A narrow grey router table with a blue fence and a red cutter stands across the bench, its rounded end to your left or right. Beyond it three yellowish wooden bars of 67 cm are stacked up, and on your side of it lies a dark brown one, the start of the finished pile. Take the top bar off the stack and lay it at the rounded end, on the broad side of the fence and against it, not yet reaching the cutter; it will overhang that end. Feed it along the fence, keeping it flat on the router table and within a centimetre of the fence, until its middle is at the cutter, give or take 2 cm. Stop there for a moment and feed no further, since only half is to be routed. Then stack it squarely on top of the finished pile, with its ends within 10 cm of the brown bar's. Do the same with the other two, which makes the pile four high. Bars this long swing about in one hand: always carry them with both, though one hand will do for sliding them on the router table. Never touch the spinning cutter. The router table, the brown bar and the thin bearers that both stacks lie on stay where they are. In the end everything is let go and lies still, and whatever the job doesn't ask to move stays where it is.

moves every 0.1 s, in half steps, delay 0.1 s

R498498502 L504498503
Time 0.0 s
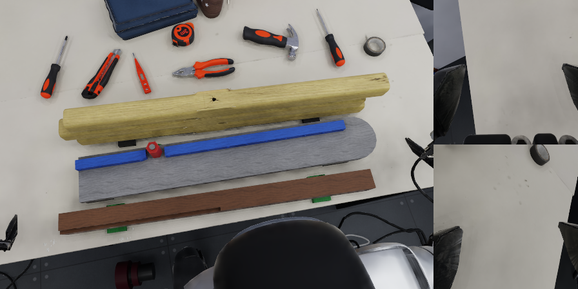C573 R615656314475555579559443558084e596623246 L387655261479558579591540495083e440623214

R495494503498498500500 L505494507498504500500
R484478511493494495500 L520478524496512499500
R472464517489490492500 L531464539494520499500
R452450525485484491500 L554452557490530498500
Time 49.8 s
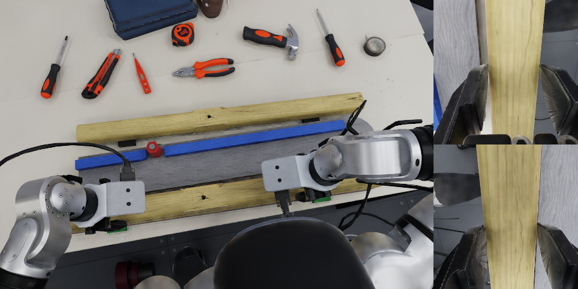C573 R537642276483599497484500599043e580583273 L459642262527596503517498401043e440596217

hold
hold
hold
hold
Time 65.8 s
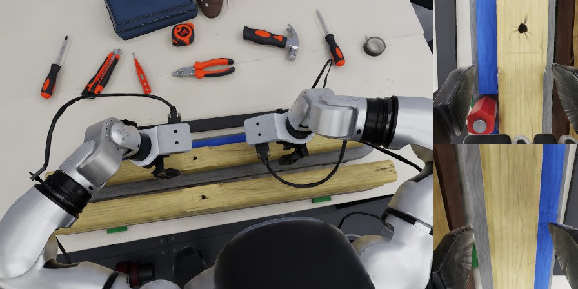C573 R531651297485599495483502599065e572590282 L481647290546588510518502402065e441598246

R486494497 L502460488493502507500
R489492496 L487476483489504512500
R491492496 L455492479490504518500
R491494496 L429500476490502520500
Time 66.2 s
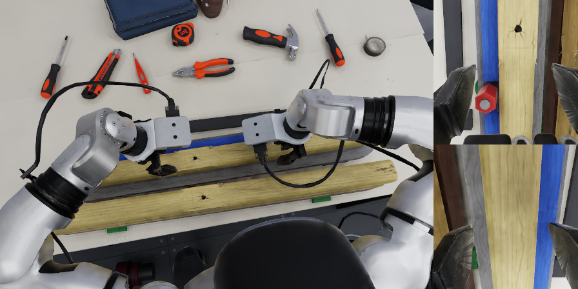C573 R531651297485599495484502599065e572590283 L479641289540591508518501402065e441595245

R491494496 L415502475491502523500
R491494496 L413502475491504523500
R493494497 L427500478491506523500
R496496497 L440502482492506521500
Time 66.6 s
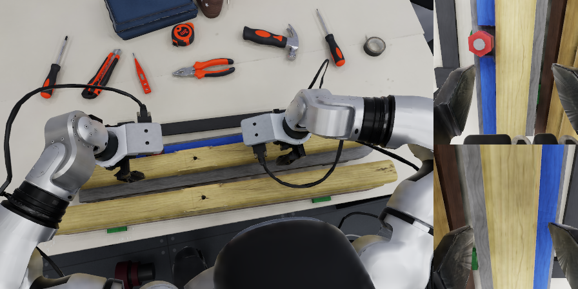C573 R530651296484599496483502599065e572590283 L463641286526596505520500402065e440594240

L468508488493506517500
L483514493493504513500
L499530494495504507500
L507546495495504503500
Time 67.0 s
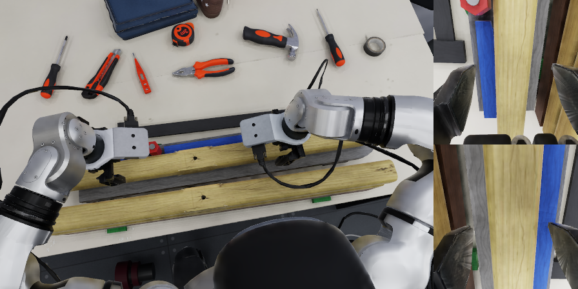C573 R529651296484599495482502598065e572590283 L455643284514599503518500402065e440594239

L511550496
L513546496
L513532496
L513520496
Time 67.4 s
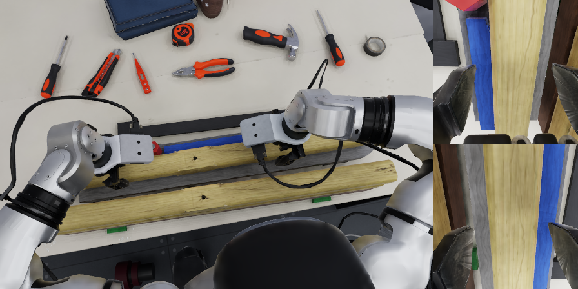C573 R529651296484599495482502598065e572590283 L454650284512599502519500402065e439596240

L513510496497504495500
L513506496497502495500
L513504496497502495500
L513504494495502495500
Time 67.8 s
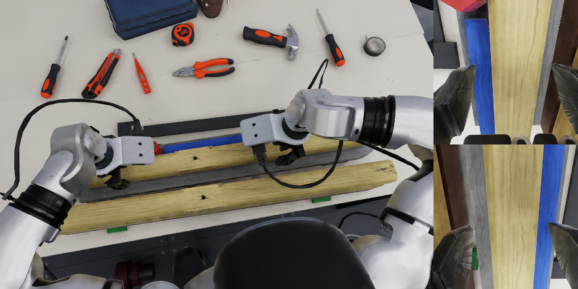C573 R529651296484599495482502598065e572590283 L454652284512599503518501402065e439596240

L513504494495502495500
L511502496
L509500498
L506498499
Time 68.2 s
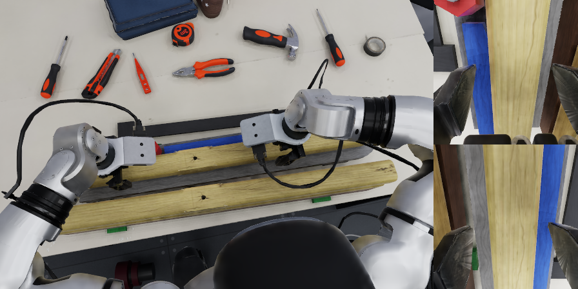C573 R529651296484599495482502598065e572590283 L455652284513599502518499402065e439597240

hold
hold
hold
hold
L500500500500500500486
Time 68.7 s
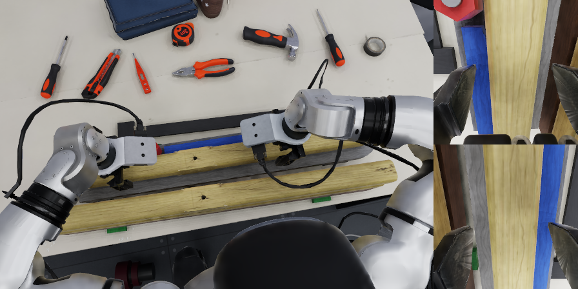C573 R529651296484599495482502598065e572590283 L456652284514599501517499402065e439597241

L500500500500500500486
L500500500500500500460
L500500500500500500460
L500500500500502500460
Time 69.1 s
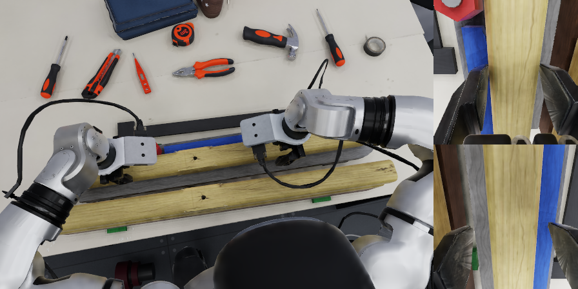C573 R529651296484599495482502598065e572590283 L456652284514599501518499402042e439597241

L500500500500500500460
L500500500500500500460
R496500499 L496500499
R492500498 L494500501
R474500497 L474500497
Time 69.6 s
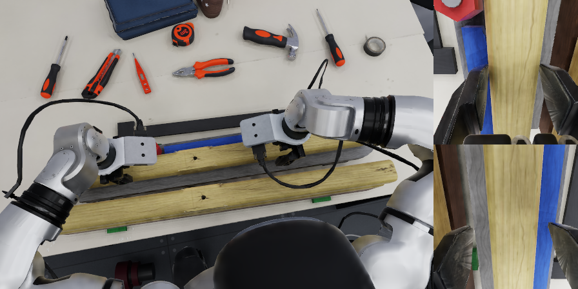C573 R529651296484599495482502598065e570590283 L456652284514599501517499402043e439597240

R458500494 L456500494
R441500490 L433500489
R433498489 L417500488
R425498487 L409500486
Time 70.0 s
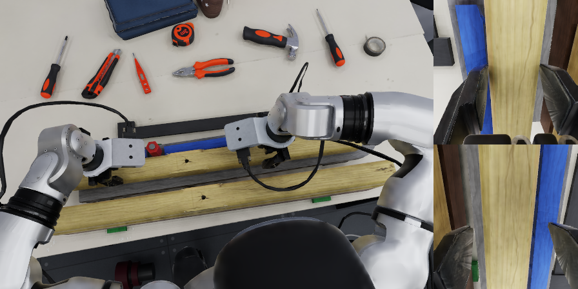C573 R521651294484599495480502598065e564591286 L450652282516599500516498401043e439597238

R425496489 L407500484
R429498490500506500500 L409498484
R434502493502506500500 L412498483501496504490
R452504497 L429498486
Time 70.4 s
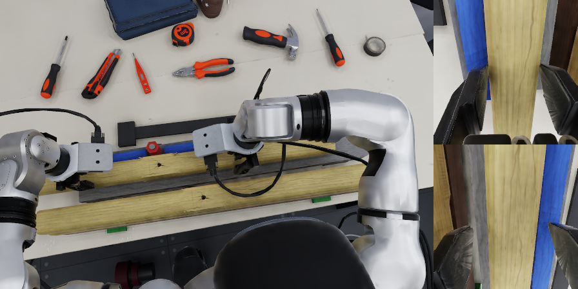C573 R506652291484599496480501598065e551594288 L434652280516599500516498401043e438598237

R467506502 L447498490
R485504503 L469498494
R493502503 L481498494
Re498490498 L491498496
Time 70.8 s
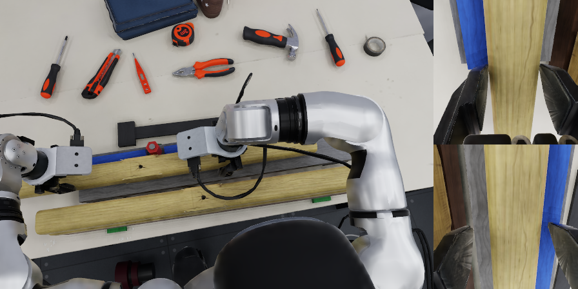C573 R502652291484599497482500598065e545595288 L428652279515599501516499401043e438599238

Re498490498 L493498497
L493498497
L493498497
L494500497
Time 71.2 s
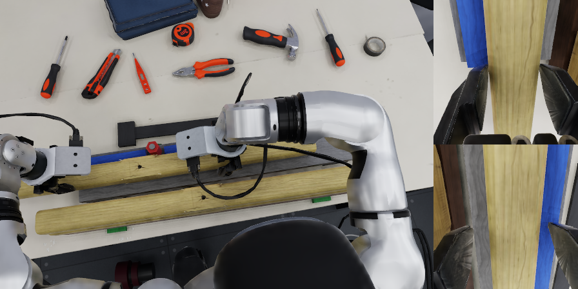C573 R501652291484599497481500598065e545594288 L428652279514599501516499401043e438599238

L496500499
L496498499
hold
hold
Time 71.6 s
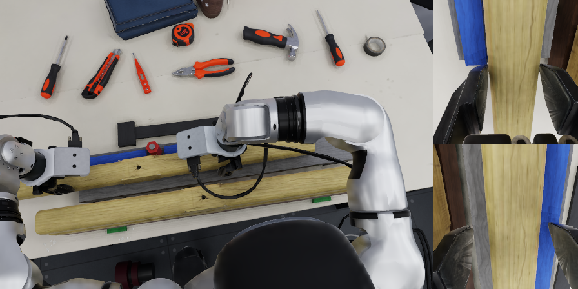C573 R502652291484599496482501598065e545594288 L427652278514599501517498401043e438599237

hold
hold
R500500502500500500486
R499500506500500500486
R499500504500500500460
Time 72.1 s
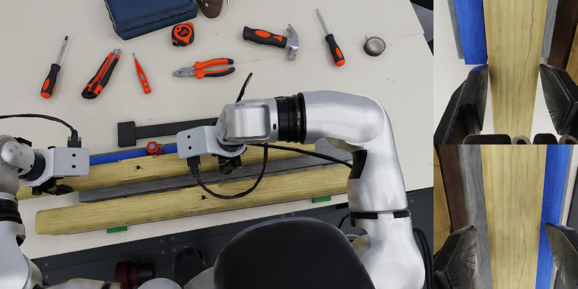C573 R502653291484599496482501598056e545594288 L427652278514599501517498401043e438599237

R499498504502500500460
R500498500500498500460
R500498500500498500460
R500498500500498500460
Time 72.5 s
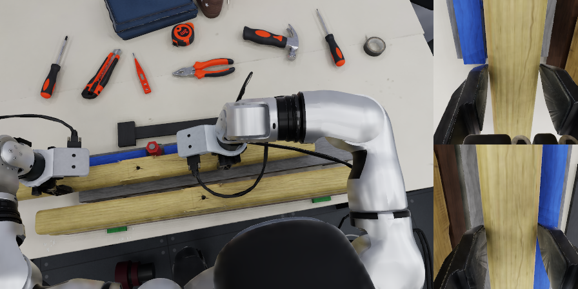C573 R501653291484599496483501598043e545594288 L427652278514599500517498401043e438599237

R500494500 L500496500
R500488498 L502490500
R501464494 L503466496
R504440491 L505444493
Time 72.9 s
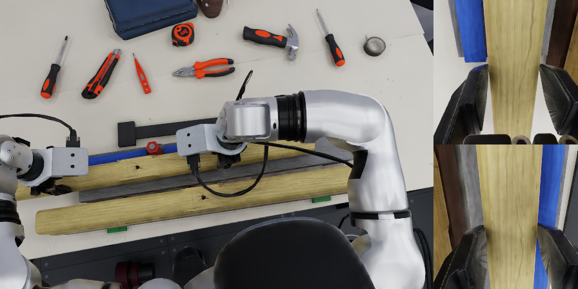C573 R501651292484599496482501598043e545592287 L427651278514599501517498402043e438598237

R516418493 L517422495
R530410494 L531412498
R555414501 L556416505
R577424505 L577432505494502499490
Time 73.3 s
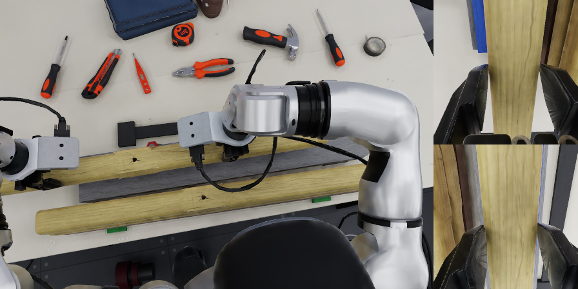C573 R505636293483598499483498598043e550583285 L431634279513599505517503402043e439593234

R592456489493500497490 L592478485484500497490
R597476484493500497490 L596496480484500499490
R604494467 L603510463485500501490
R605500455 L605508453491502504490
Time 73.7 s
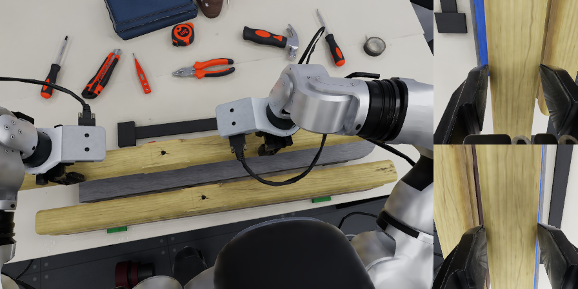C573 R521627291483598496484502599043e565577279 L446626279516599504517501401043e441586232

R603504441 L605508441493502505490
R597506431 L600508436493502505490
R577510440 L579510442493502505490
R558514452 L559514450495500505490
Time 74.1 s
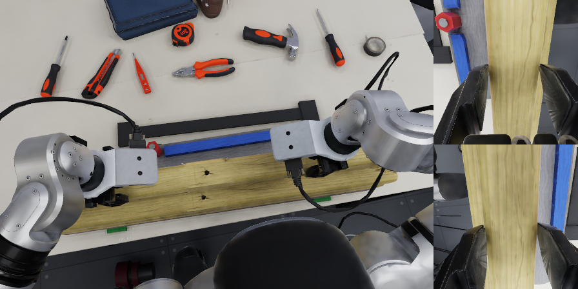C573 R541626280482598496486502599043e583579267 L466626269515599503515500401043e441585228

R532522472 L533524468495500503490
R515530485 L516532481
R503528496 L504530491
R499524496 L499522494
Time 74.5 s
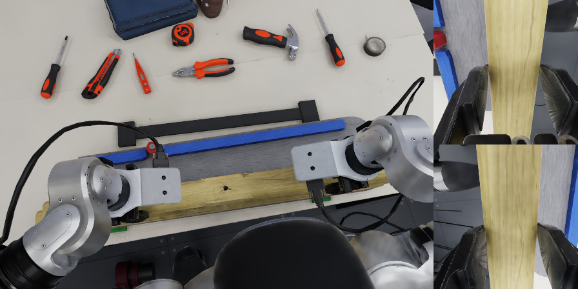C573 R545630277484599497485500599043e588581262 L471630265515599503516501401043e441585228

R498516498 L499514496
R498512498 L499512496495500503490
R498508498 L499508496495500503490
R498506498 L497508493493500503490
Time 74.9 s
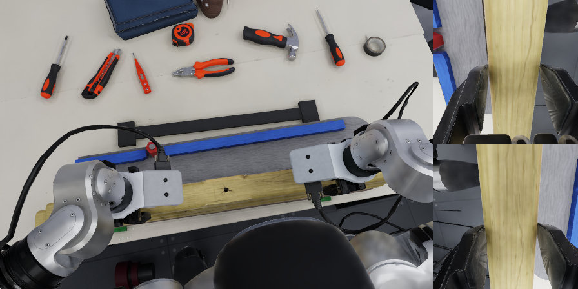C573 R545632277484599498485500599043e588582262 L471631265515599503516501401043e441586228

R498504498 L497506493493502503490
R498504498 L497506493493502503490
R497504495 L497506495495502503490
L496506497
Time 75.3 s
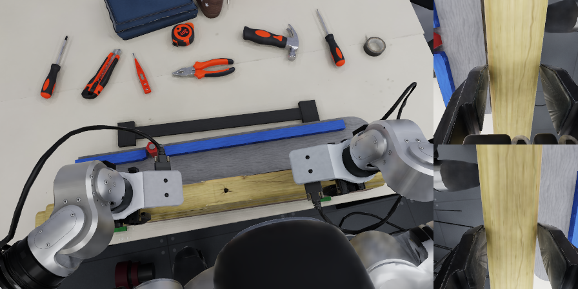C573 R545632277484599497484501599043e588582262 L471631265515599503516500401043e441586228

L499506496
L499506496
L499506496
L499506496
L499506496
L499506496
L499506496
L499506496
R498500498500500502520 L499506496496500501519
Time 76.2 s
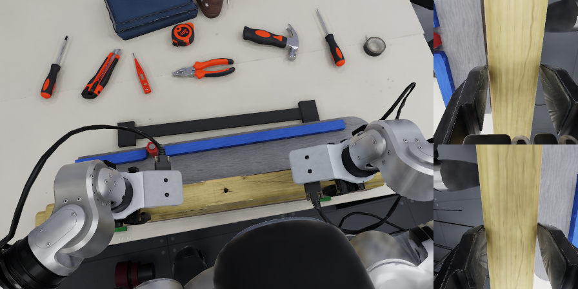C573 R545632277484599497484501599043e588582262 L471631265515599502516500401043e441586228

R498500498500500502520 L499506496496500501519
R500500500500502500517 L499504496496500501517
R504502501
R504502501
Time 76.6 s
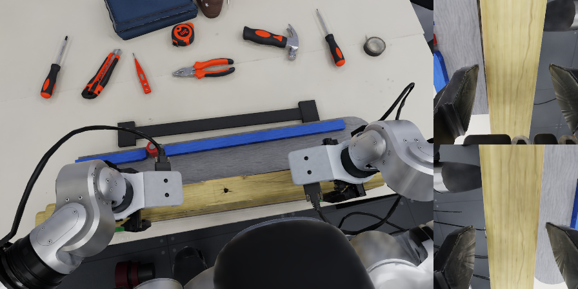C573 R545632276483598496484501599061e588582262 L471632264514599500516498401061e441586228

hold
hold
R502498500
L500498502
R500484500 L500484502
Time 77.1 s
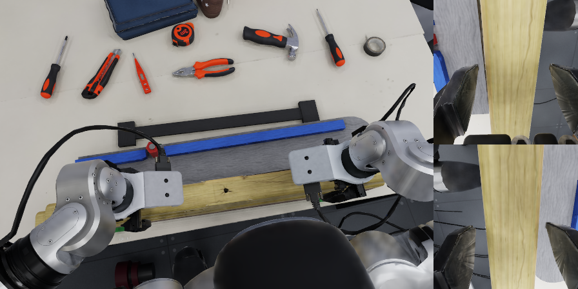C573 R545632276483599496485501599061e588581262 L471632264514599500516498401061e441585228

R500470502 L500470502
R499452506 L500454502
R498444508 L499444504
R500452510 L497452506
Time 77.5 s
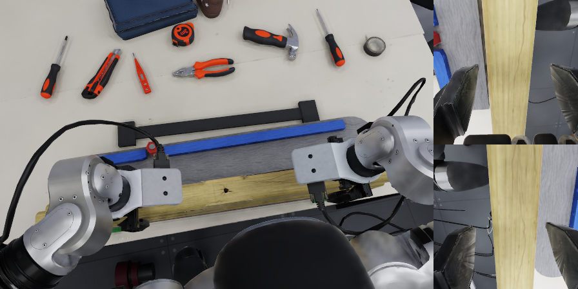C573 R545627276484599495484502599061e588581262 L471627264515599500516497401061e442584228

R502466513 L495464507504500501500
R511482529510500502500 L480482520510500502500
R518490544516500503500 L467494532514500503500
R526496564522500502500 L452502548520498504500
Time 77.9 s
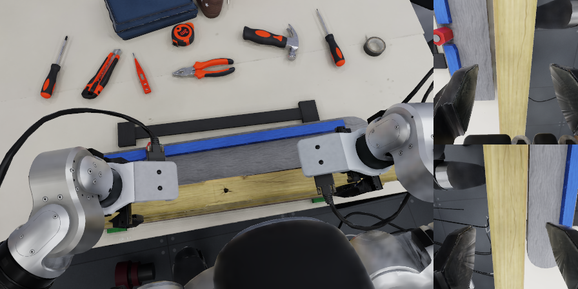C573 R546621278483598498484499599061e588580261 L469621266514599504515501401061e442583228

R530498575524500503500 L446500557524498505500
R529498571524500503500 L448500555524500505500
R525498562522498502500 L456500548520500504500
R515498540516498499500 L472498531513500505500
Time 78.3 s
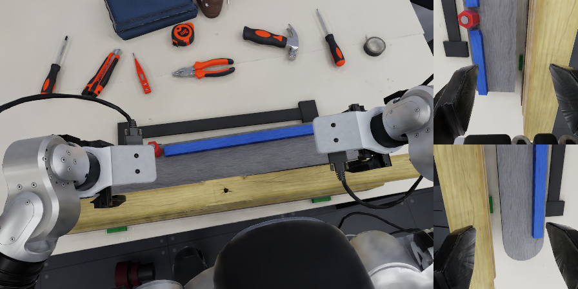C573 R550621289480597510485487598061e591583258 L461621275513598515516513402061e441585227

R509498526510498500500 L482498519509500504500
R506498513 L492498509
R504498509 L495500505
R503498505 L495500503
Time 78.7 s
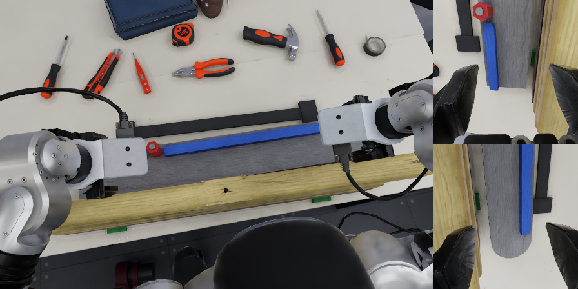C573 R552621293479597514484482597061e592584258 L459621278511598519515517403061e441586227

R501498504
R501498504
hold
hold
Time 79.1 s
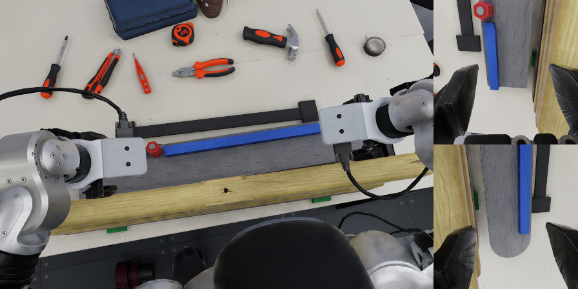C573 R552621293479597515484482597061e592584258 L458621278511597519515518403061e441586227

hold
hold
hold
hold
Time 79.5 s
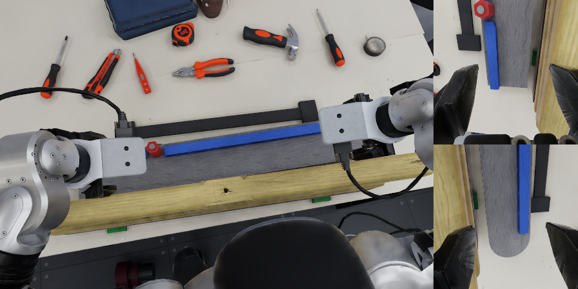C573 R552621294479597515484481597061e592584258 L458621278511597520516518403061e441586227

hold
hold
hold
hold
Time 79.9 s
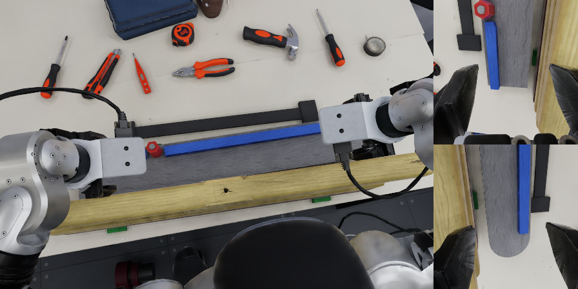C573 R552621294479597515484481597061e592584258 L458621278511597520516518403061e441586227

hold
hold
hold
hold
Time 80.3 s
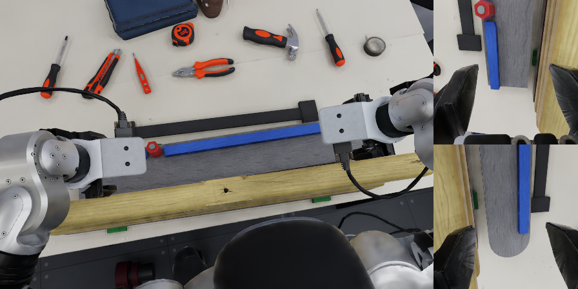C573 R552621294479597515484481597061e592584258 L458621278511597520516518403061e441586227

done
